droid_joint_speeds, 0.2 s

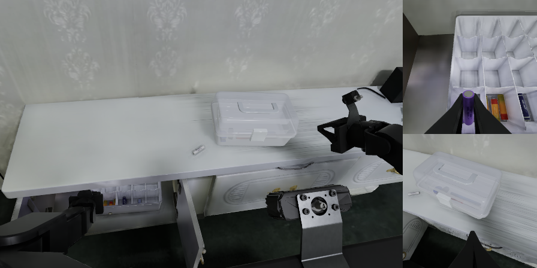R joints -86 81 93 -134 -87 -33 30, 506 -286 517, 77 27 -58, 34 -94 1, 0. L joints 44 -40 -95 53 91 12 12, 638 360 104, 79 -5 -61, -6 -100 0, 12. Torso joints 274. Base. Camera 81 193 1022, 64 -23 -73, -20 -97 12

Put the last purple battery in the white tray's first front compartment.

[0.00, 0.00, 0.00, 0.00, 0.00, 0.00, 0.00, 1.00, 0.18, 0.14, -0.13, -0.25, 0.13, -0.16, -0.81, 1.00, 0.000, 0.000, 0.000, 0.00]
